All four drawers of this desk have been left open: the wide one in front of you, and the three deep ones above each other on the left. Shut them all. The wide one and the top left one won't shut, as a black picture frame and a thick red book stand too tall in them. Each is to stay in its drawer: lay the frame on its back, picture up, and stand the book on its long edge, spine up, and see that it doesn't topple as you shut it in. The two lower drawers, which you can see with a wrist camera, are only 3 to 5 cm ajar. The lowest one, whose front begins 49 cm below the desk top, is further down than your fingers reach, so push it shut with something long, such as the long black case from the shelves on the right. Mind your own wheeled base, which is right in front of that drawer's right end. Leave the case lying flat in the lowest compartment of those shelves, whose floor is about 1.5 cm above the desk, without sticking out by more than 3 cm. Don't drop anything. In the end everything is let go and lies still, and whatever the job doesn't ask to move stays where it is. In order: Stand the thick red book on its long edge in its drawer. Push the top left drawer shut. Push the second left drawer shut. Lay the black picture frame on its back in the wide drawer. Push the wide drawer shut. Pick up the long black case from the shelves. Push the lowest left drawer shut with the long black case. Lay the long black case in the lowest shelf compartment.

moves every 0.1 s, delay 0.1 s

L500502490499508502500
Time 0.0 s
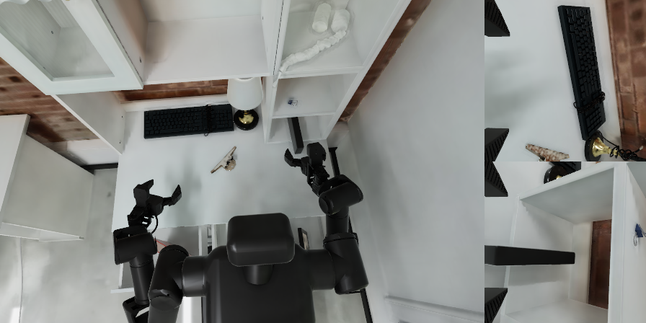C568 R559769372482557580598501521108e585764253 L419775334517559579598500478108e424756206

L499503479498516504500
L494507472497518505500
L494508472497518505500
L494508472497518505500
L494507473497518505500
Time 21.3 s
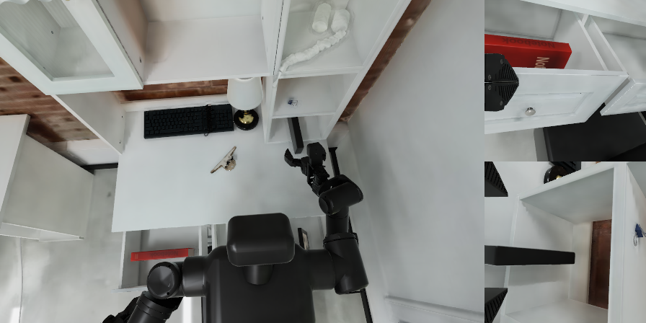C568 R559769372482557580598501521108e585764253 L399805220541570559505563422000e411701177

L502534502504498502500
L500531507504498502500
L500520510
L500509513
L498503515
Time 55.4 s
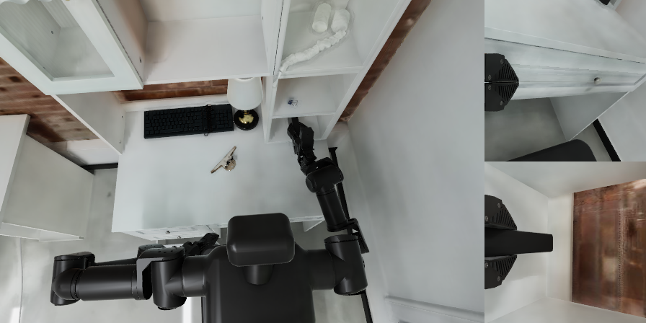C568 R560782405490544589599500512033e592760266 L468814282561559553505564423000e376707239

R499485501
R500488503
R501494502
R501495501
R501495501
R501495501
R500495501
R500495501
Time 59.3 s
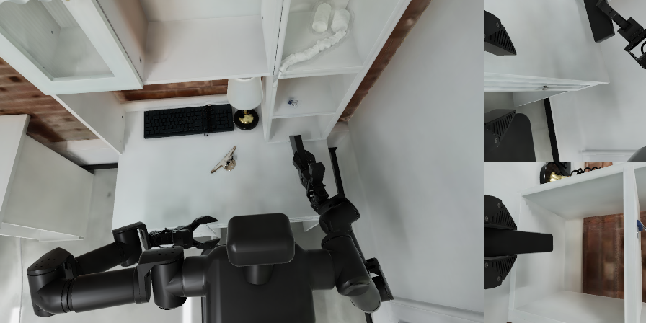C568 R561774364482542589598502519033e603753227 L474783285581554522510524403074e375691236

R491497469502490502490 L504483513487503490523
R488497469502488502490 L504483512488503490516
R486498469502487502490 L504483512492502493515
R484498470502486503490 L505484511495502495509
R481498471503485503490 L505484510498501498505
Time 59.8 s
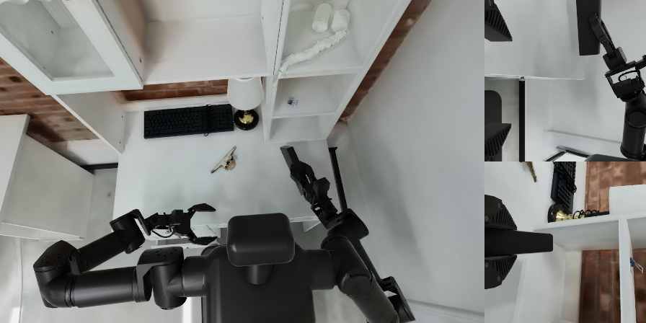C568 R554772349462537585592505539033e610742214 L476774289590543507508501400101e375696239

R480499472503483503490 L505485510
R479500472503482504490 L504486508
R480499473503483503490 L504487507
R479499474503483503490 L503489506
R478498474503482504490 L502490506
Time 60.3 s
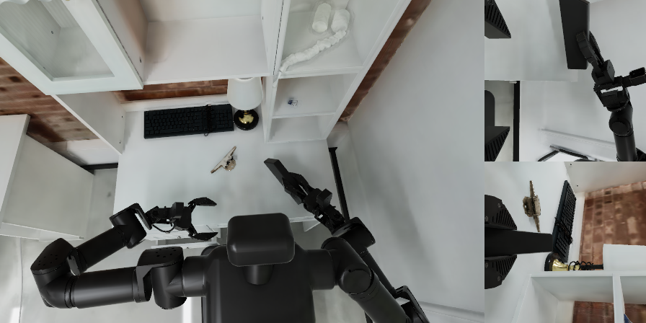C568 R542770335435528571575508566033e616733210 L478768293590543506507499400105e375695239

R478498474503482504490 L502492505
R477498473503482504490 L502492504
R477498473504482504490e504503509 L502493504
R477497475504482504490e503506511 L502494504
R477496475504483505490 L502494503
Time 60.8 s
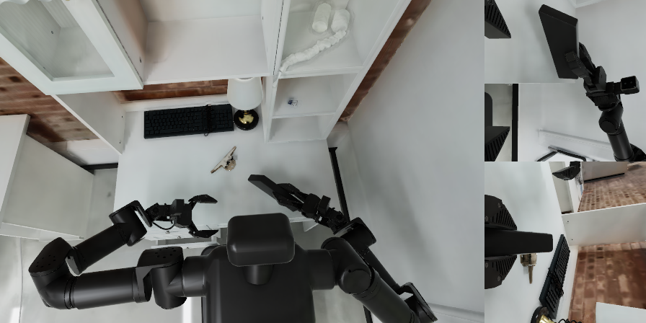C568 R530769321414519546549508587033e620732214 L479765295590543506507499400105e375695239

R476495475504482505490 L502494503
R476496475504482504490 L501496502
R477495476504482504490 L500498501
R476495475504482505490
R476495476504483505490
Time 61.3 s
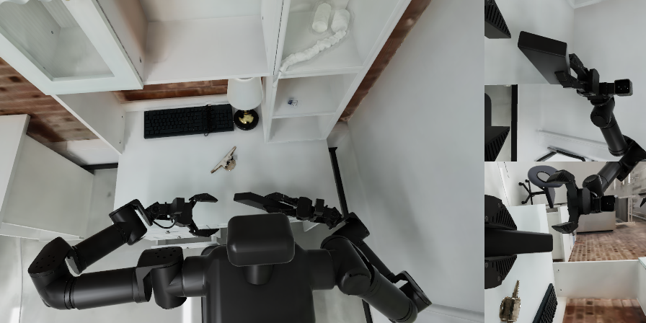C568 R518767308402510517518505598033e621736222 L480764295590543506507500400105e375694239

R474495479504485504490
R472494482503487503490
R470493486502491503490
R468493490502494502490
R468493494501497502490 L500499501500500500486
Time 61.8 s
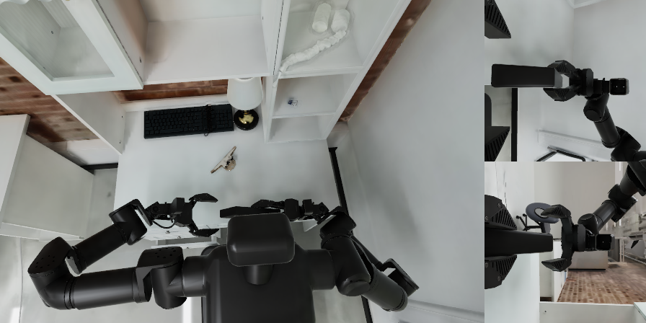C568 R505766298400505495495501600033e618743230 L480764295590543506507500400105e375694239

R472492497 L500499501500500499486
R477493498 L500500501500500500488
R486494498 L500501500500500500494
R489494499 L500500499500500500482
R489496499 L501500499500500500484
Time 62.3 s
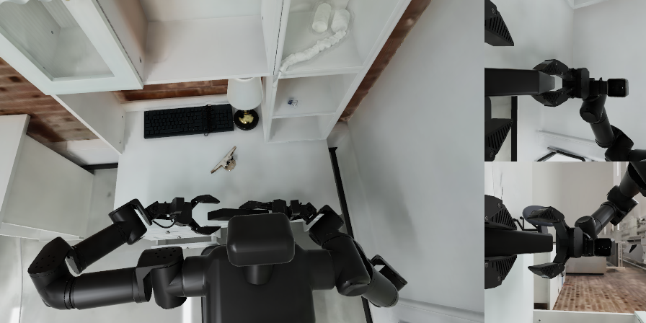C568 R495764297400504494494500600033e613748232 L480763296590542506507500400090e375694239

R488495499 L500500500500500500487
R490496499 L501500500500500500494
R491496499
R492496499
R492495499
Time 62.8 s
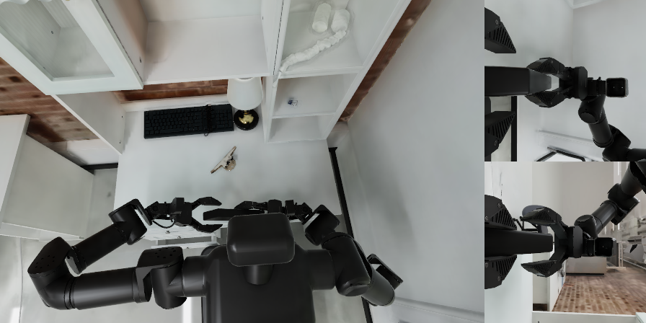C568 R490764296400504494494500600033e611750233 L480763296590542506507500400075e375694239

R492496499
R494496499
R496497500
R498497500
R499497500
